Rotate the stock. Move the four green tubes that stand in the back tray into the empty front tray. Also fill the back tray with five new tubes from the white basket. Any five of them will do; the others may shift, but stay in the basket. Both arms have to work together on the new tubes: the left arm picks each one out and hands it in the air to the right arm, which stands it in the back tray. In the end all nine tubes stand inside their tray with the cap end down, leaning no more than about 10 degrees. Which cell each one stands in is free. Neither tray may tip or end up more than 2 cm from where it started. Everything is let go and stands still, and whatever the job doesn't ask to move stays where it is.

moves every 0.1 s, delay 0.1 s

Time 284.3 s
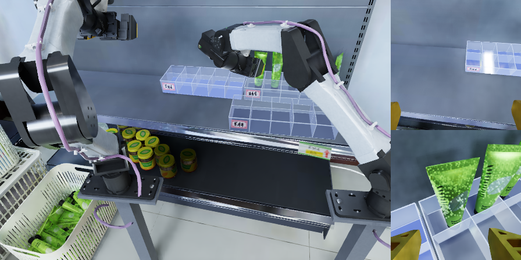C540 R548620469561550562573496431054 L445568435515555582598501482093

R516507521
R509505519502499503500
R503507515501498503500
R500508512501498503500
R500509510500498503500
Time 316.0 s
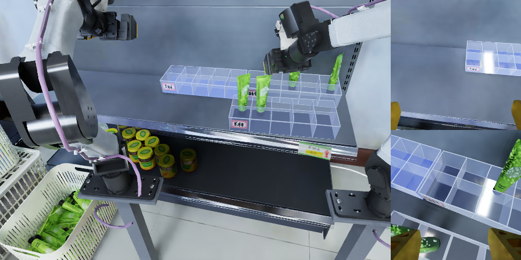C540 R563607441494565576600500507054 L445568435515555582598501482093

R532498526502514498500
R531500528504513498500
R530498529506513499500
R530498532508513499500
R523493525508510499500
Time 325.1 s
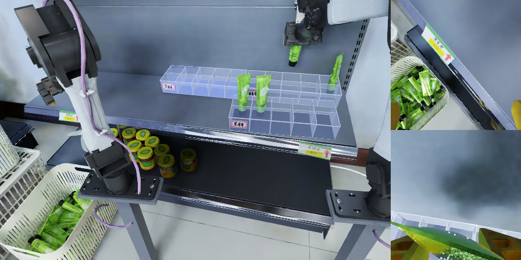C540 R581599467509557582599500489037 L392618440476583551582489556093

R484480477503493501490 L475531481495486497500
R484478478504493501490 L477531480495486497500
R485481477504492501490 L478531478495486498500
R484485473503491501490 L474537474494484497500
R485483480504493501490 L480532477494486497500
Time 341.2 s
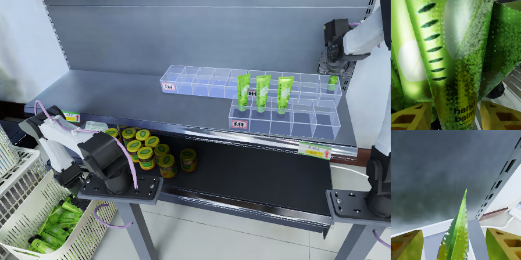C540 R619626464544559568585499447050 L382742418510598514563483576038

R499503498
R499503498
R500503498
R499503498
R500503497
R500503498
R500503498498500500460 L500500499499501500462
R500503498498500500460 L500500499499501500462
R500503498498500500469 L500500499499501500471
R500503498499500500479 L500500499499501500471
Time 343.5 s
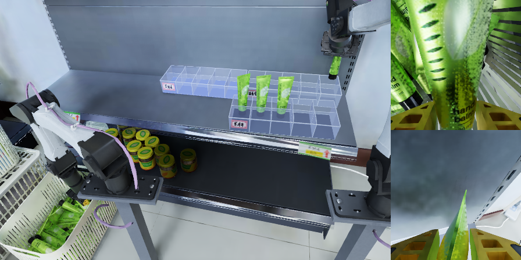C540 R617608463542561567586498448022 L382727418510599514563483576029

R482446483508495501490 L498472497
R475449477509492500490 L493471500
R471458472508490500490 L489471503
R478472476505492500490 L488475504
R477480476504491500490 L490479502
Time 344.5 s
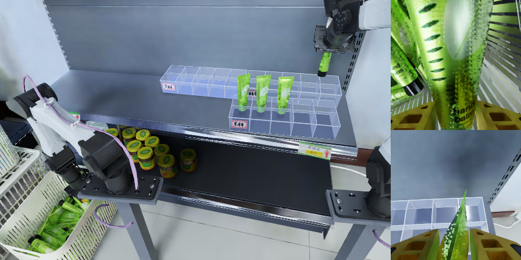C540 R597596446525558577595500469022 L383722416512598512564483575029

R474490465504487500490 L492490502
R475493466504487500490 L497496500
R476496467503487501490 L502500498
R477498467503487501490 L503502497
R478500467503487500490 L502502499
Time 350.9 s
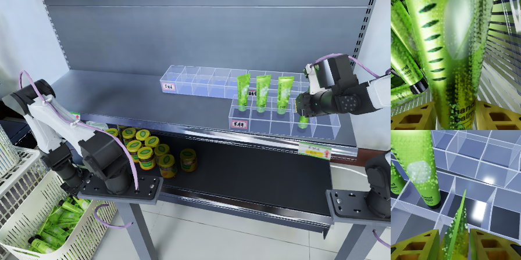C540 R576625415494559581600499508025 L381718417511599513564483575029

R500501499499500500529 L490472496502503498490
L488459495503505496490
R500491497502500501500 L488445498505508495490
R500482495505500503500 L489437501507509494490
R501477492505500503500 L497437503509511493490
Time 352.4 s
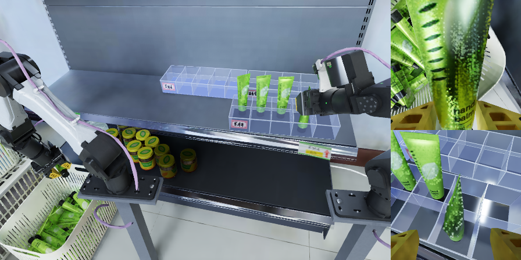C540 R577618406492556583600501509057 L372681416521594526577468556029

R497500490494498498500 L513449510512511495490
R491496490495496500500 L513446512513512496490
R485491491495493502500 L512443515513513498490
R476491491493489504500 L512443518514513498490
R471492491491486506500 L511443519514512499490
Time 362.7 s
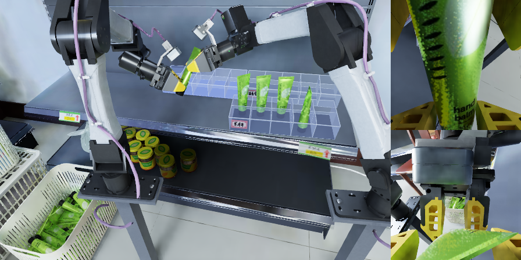C540 R491599434405526483492532594057 L489612431586550486506464407029

hold
hold
hold
R500500500500500500460
R500500500500500500460
R500500500500500500461
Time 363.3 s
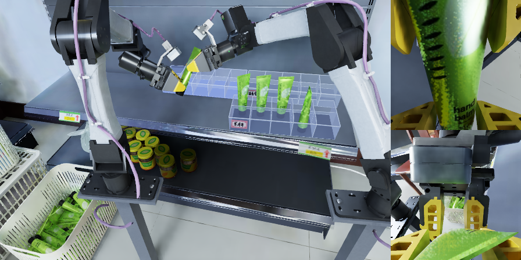C540 R491599434405526483492533594038 L489612431586550486506464407029

R500500501500501500464
R500500501500501500464
R500500501500501500464
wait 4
L500500500500501500514
L500500500500501500509
L500500500500501500508
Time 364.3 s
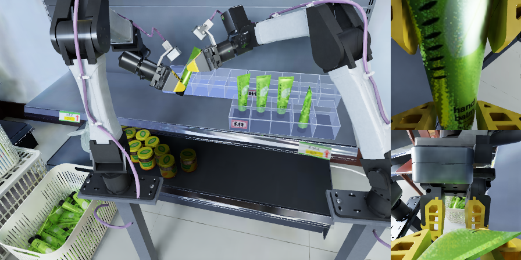C540 R491599435405526484493533594036 L489612431586550486506464407034

R501501497
R502501496
R502501497
R502501497
R502500497 L498498500
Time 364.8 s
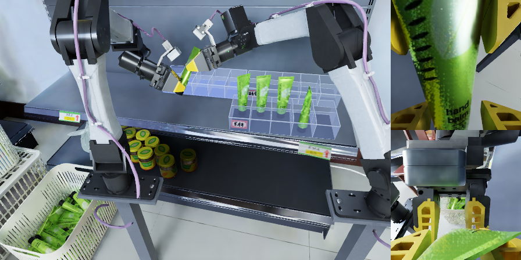C540 R491599435405526485494533594036 L489612431585550486506465407038

R502499497 L497498500
R501500497 L491496500
R501500498 L486494501
L478493502496498500500
L471495502495497500500
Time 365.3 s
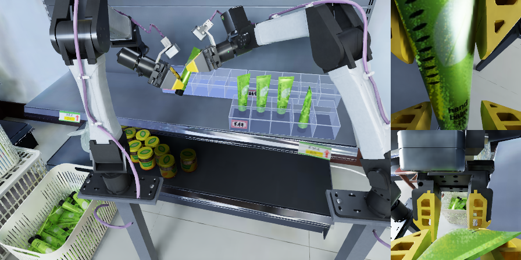C540 R491600435405526483492532594036 L487609432585551487504468405038

L466505502491494502500
L463514501487492504500
L460524500484489507500
R501498500 L458530499482486509500
R500498500 L467527498485489508500
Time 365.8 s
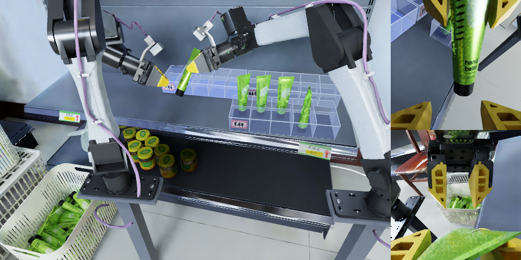C540 R491600434405526483493533594036 L474610435585552493516461409038

R500497500 L467529495483487507500
R500497500 L464533493480485507500
R500497500 L469531493481486506500
R500497500 L465531494481484507500
R500497500 L463532493481483507500
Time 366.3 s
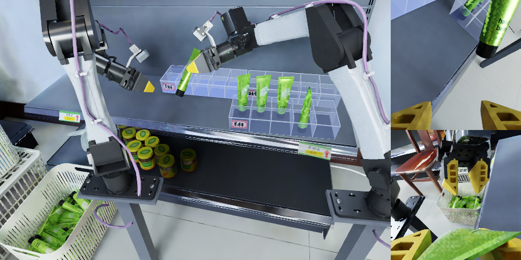C540 R491600434405526483493533594036 L463615435582557498531453417038

R500497500 L468529494484485506500
R502494502501501500490 L465531494484484506500
R505491504502502499490 L463532494484482506500
R504491504502502499490 L469528495486485505500
R506489506504503499490 L465530494486483505500
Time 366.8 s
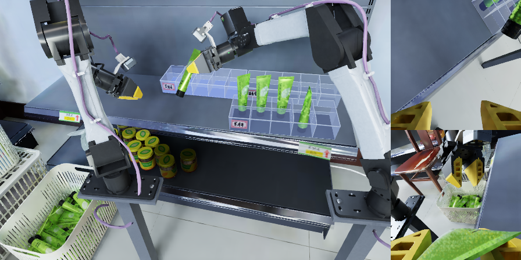C540 R491601434405527483494534594036 L451621434579562505548445432038

R508486510505504500490 L463531493486482505500
R508485510505504501490 L468528493487484505500
R511483512506505500490 L465531492487483505500
R513483514506506499490 L463532492487482505500
R512484512506506499490 L467531492487483504500
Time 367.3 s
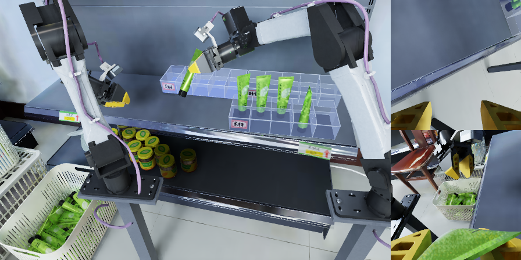C540 R493601437405530488499533594036 L438626433573567514563442448038

R514486514506506499490 L463533491487482505500
R515487515506507498490 L463535490487481505500
R515489514506507498490 L466534490488482505500
R516490515506507497490 L464537489488481505500
R517491515505508497490 L463538490489481506500
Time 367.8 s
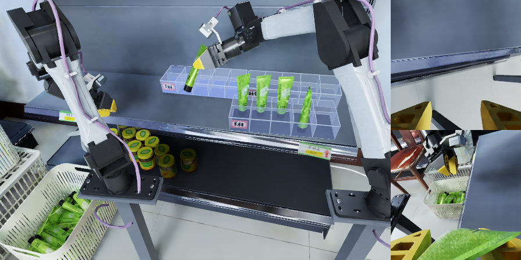C540 R497600441406534495506530595036 L426633432567572521574442466038

R517493513505507497490 L464537490489482505500
R518494514505507497490 L462540488489482506500
R519494514505508496490 L462542488489482506500
R518495513504507496490 L465541488490483506500
R520496513504508496490 L465543486490482506500
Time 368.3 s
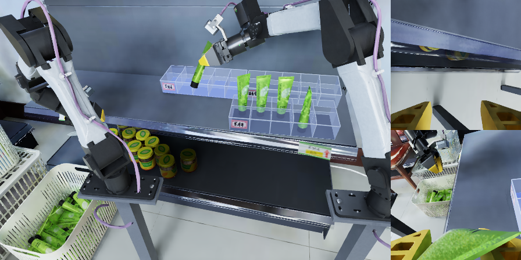C540 R502600446408538504515527595036 L413641430557577528582445485038

R521496514504508495490 L465545486489482507500
R519495512504507496490 L470540487490485506500
R520494513505507495490 L470542486490485506500
R522494514505508495490 L469544484490484507500
R519493511505507496490 L475539485491486505500
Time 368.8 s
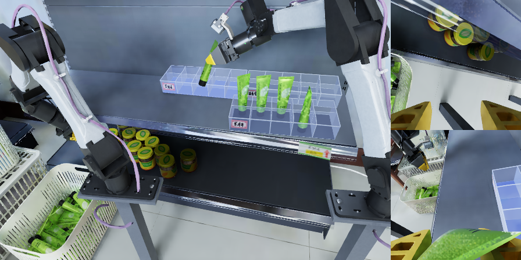C540 R508602450411544512525524594036 L403652428547583530586450502038

R521493512505507496490 L474542483491486506500
R523495513505508495490 L473544483491485507500
R519495511504506496490 L478539484492487506500
R521496511504507495490 L477542481491486506500
R523496511504507495490 L474544480490485507500
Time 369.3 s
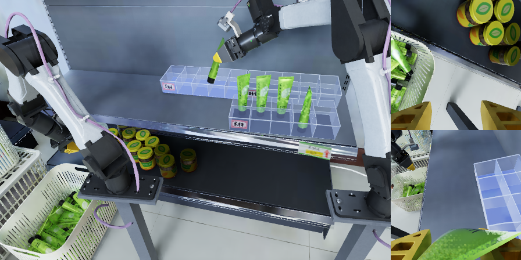C540 R514603454415548521534520592036 L395662425538587530588456516038

R520495509504506495490 L477542481491486506500
R522495510504507495490 L477545477490485507500
R522496510504507495490 L476546476489485508500
R521496509504507495490 L477545476489485508500
R523497510503507495490 L477548473489484508500
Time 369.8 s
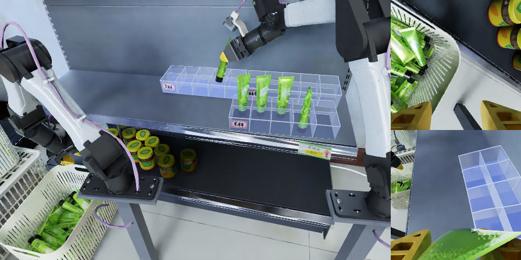C540 R520604457420553528542517589036 L387674420529592527588463530038

R524497510503507494490 L476548470489483509500
R523497510503506494490 L478547470489483509500
R524497509504507494490 L479548466488482510500
R524495509504507494490 L480547465488481511500
R523494509504506494490 L481544466488481510500
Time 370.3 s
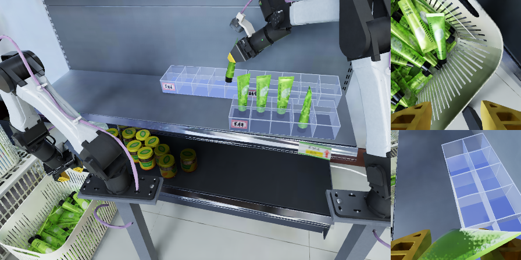C540 R527607460426559533550514586036 L381687413519596521585473545038

R524495509504506494490 L481543463488480511500
R526497509503507494490 L481543460488479512500
R524495508504506494490 L483539462489480511500
R523495507504506494490 L485539459488479512500
R522495506503506494490 L485537458488479512500
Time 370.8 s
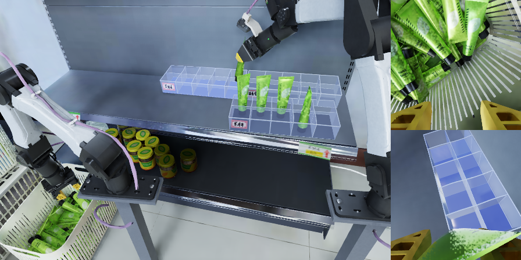C540 R535608463433563539556509582036 L376700403507599513578486562038

R520496505503505495490 L487533461489480512500
R519496505503504496490 L489530461490481511500
R517495504503504496490 L491526464490482511500
R515493503503503497490 L492523467491484510500
R513493503503503497490 L494520470492485509500
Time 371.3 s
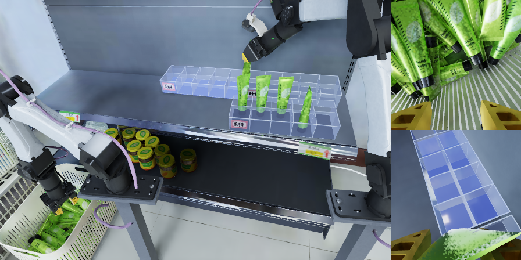C540 R540609464439567542561506579036 L372709394497600505567499574038

R511492502503502498490 L496517473493487508500
R511493503503502498490 L497515474493488508500
R511494503502502498490 L499514475494489507500
R512494503502503498490 L501514475494489506500
R512494503502503498490 L501514475494489506500
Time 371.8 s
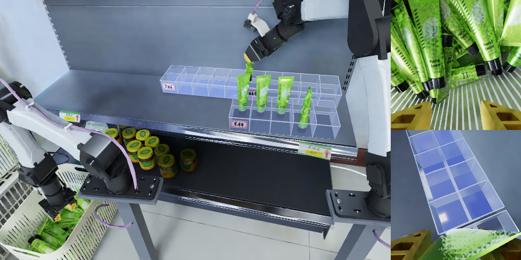C540 R542609465441568543562504578036 L370713390491600501562505579038

R511493503503503498490 L502514475494489506500
R510493503503502498490 L502512477494489505500
R508493502503502498490 L503510479494491505500
R507492502503501499490 L503509481495492504500
R507492502503501499490 L503508482496492504500
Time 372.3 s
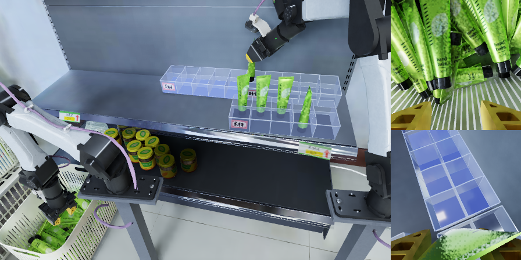C540 R544610465443569544563504577036 L369714388488599498558509581038

R506492502503501499490 L505508482496493503500
R506491502503501500490 L505508482496493503500
R506492502 L505507485496494502500
R504495501 L500504492497496502500
R501498501 L496500498499498503500
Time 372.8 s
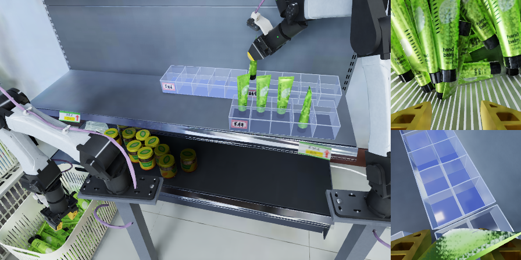C540 R545608465443569546564502577036 L371717384488599494554512584038

L495499500
R498501502 L498499501
R498500502
R498500502
R498500502
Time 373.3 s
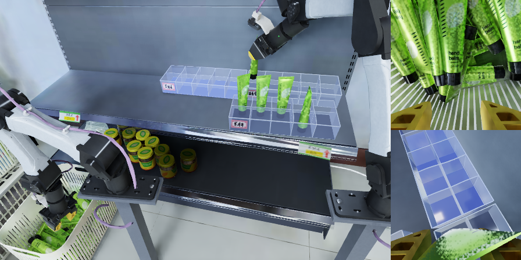C540 R546608465443569546564502577036 L370716383485599493552514584038

R498500502
R499500502
R499500502
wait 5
R500510500499500498490 L496506501
R501519500498500497490 L492512501
R502528500497500496490 L487522501500502499500
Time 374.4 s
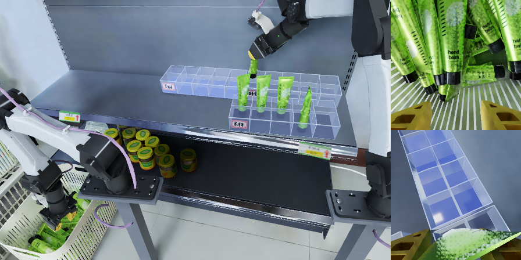C540 R546608466443568547564501577036 L370717383485599493552514584038

R503536500495500495490 L484529499
R503541499494500495490 L488533497500503498500
R503543500494500496490 L493533496499503497500
R502539499494500496490 L500524497499503496500
R501535499496500497490 L502521498499503497500
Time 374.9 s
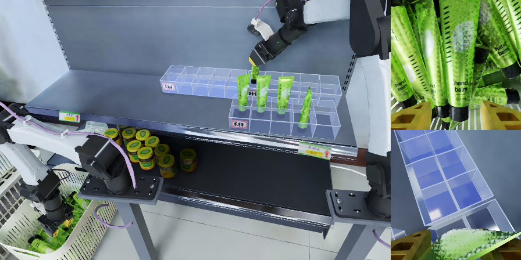C540 R547614466446571546564500577036 L363727383483598493551515584038

R501530500497500498490 L501518499500503497500
R501529499497500499490 L500520498500503498500
R500528499497500499490 L501518498500502497500
R500525499497500499490 L502513498500502497500
R500526499496500499490 L501510499500502498500
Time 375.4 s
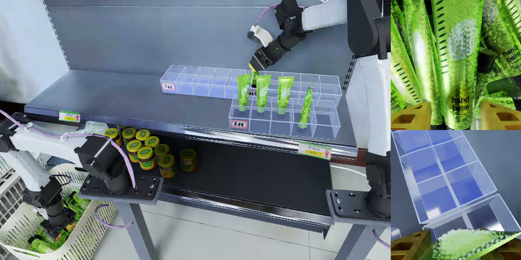C540 R547619466447571546564499577036 L363734383484598493552515584038

R500527499496500499490 L501510499500502498500
R500529498496500499490 L502512499500502498500
R500531497495500498490 L502513498500502497500
R501531497495500498490 L502513498500502497500
R501526498496500499490 L502510498500502498500
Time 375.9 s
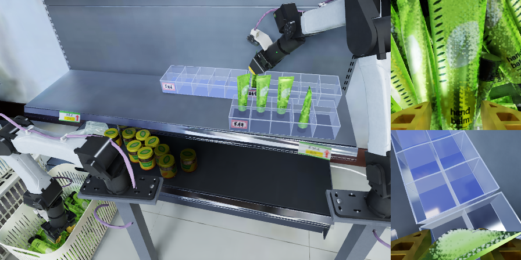C540 R547622466447571546564499577036 L362737383483598493552515584038

R501524497496500499490 L504508498500502497500
R500521497496500499490 L506507498500502497500
R500520497496500499490 L506507498500502497500
R500520497496500499490 L506507498500502497500
R500520497495500499490 L506507498500502497500
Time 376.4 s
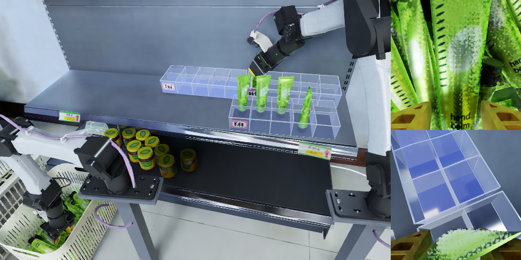C540 R547623466447571546564499577036 L361737383483598493553515584038

R501518496495500499490 L506506498500501497500
R501512497497500499490 L506505498
R501505498 L506505498
R500504497 L506505498
R500504497 L506505498
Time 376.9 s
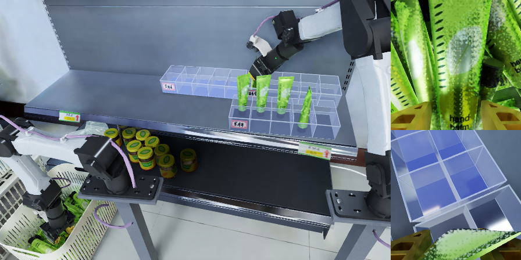C540 R547627466447572545564500577036 L361737383484598493554515583038

R501504498 L506505498
R501504498 L506505499
R501504497 L506505499
R500503497 L506505498
R500503498 L506505499
R501503498 L506505499
R501503498 L506505498
R501503498 L506505499
R501503498498500499520 L506505499500500498462
R501503498498500499520 L506505499500500498462
R501503498498500499518 L506504498500500499470
L506504498500500499470
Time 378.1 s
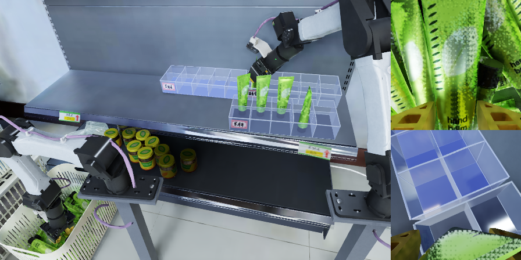C540 R547629465448573543564501577054 L361738383484598493554515583031

R499494502 L506504498500500499470
R498493503 L506503498
R498493503 L506499498
R498493503 L506495498
R500487502503500501500 L507488498
R501481502504500502500 L505480499
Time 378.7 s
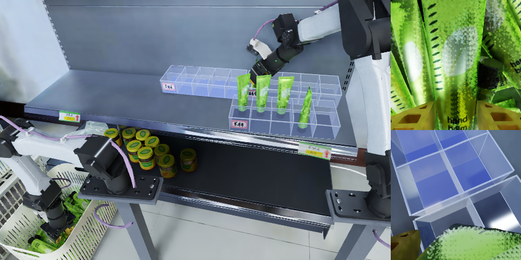C540 R548630465448574542564502576055 L361738383484598493554515583031

R504475499504500502500 L505470500
R507470497505500502500 L499460502
R510465492504500501500 L489453507
R513462490504500502500 L481451510502500504490
R514465491504500502500 L473454513502500506490
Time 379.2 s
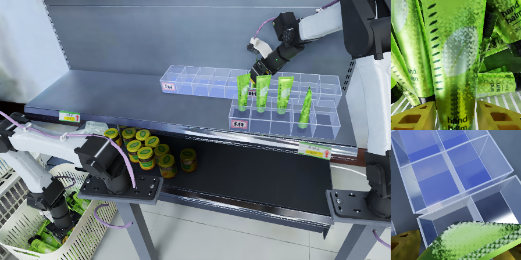C540 R548627463448574542564501577055 L371732380491599491555512583031

R516469489503500502500 L474455513502500507490
R516471486 L480456512502500506490
R513475486 L483460511502500505490
R510477489501499502500 L482465511502500505490
R507480491501499503500 L481469511502500505490
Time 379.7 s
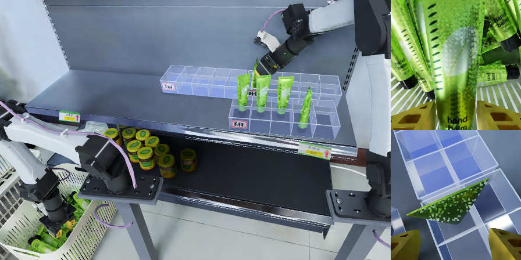C540 R553622461450575543565500576055 L369723380490599491555513583031

R505482491500498503500 L481471511502500505490
R504482493501499503500 L482473511502500505490
R503481494502499503500 L480475511502500506490
R501480496503499504500 L481477511502500506490
R501479496503499504500 L481477511502500506490
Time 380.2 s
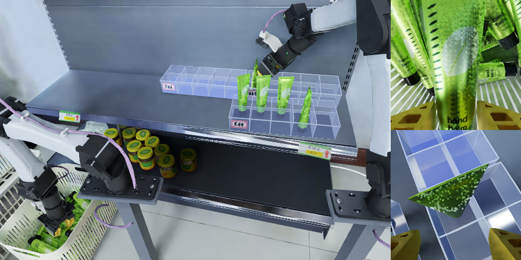C540 R555622459450576542565501576055 L369721380490599491555513583031

R501479496503499504500 L480477512502500506490
R501481497503499503500 L479477512502500506490
R500489498502499502500 L479479511502499506490
R500498498 L483484509502499505490
R500504498 L491492506501500503490
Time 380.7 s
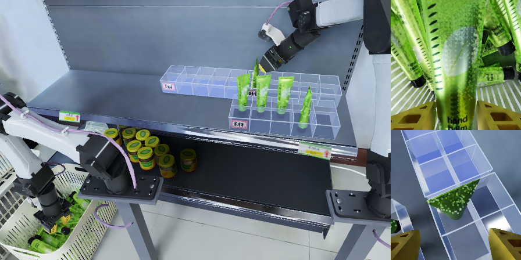C540 R555616459447573544564500577055 L365717382487599492554514583031

R500505499 L499498502
R500503501 L502501500
R500502501
R500502501
R500502501
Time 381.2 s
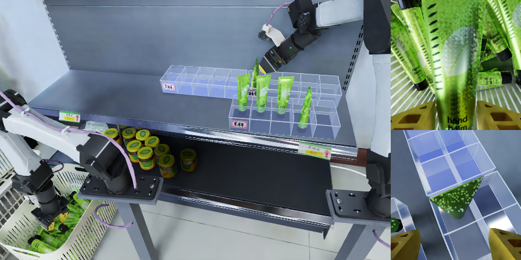C540 R555616458447573543564501577055 L364715383486599493554514583031

R500502501
R500502501
R500502501
R499499501500500500486 L493491510503502502490
R498496501500500501486 L485482520506505504490
R497495501500500501492 L482477524508506505490
R496493501 L483473533511510505490
R495492501 L489474538513513503490
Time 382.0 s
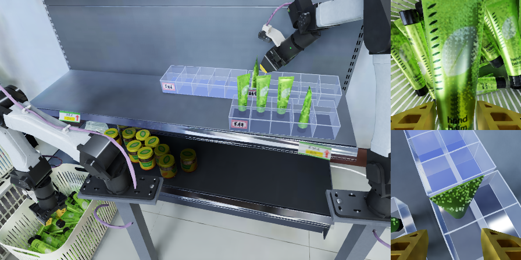C540 R555616458447573543564501577041 L361711387482598497556513582031

R494490502 L496479537512514501490
R493489502 L501478540513516500490
R492486503502500502500 L504476540514517499490
R492485504502501502500 L505475538514516499490
R491483505502501503500 L509473538515518498490
